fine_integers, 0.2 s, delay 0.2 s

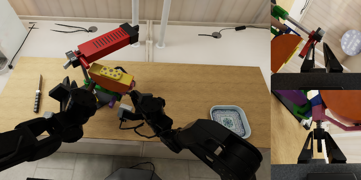R 394 25 166, 80 50 -32, 47 -20 86, 24. L 337 216 322, 90 35 -26, 3 55 84, 19. Camera 40 -6 774, 53 4 -85, 7 -100 0
39432,2471,16610,15266,17368,15876,2375,33695,21573,32250,6473,18439,9754,1851

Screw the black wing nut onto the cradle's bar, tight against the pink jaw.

39797,2340,16658,15343,17202,15707,1340,33704,21579,32232,6461,18440,9756,1881
